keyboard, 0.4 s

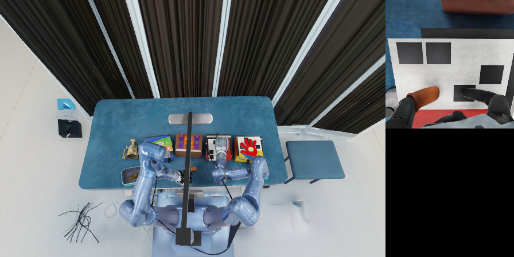R 150 1264 505, -1 100 2, 0 -2 100, 28, tips 3 101 111, -8 126 135, -13 79 74, -29 84 66, -47 88 59. L -8 1241 366, 83 1 56, -1 100 -1, 45, tips -1 97 120, 14 138 136, 23 76 91, 36 81 75, 55 88 71. Camera 1383, -2 89 46, 100 2 0

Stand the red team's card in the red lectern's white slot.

R> d1 r11 s3 k2 e1 j1 z6 L> d16 f4 w3 k3 l5 x1
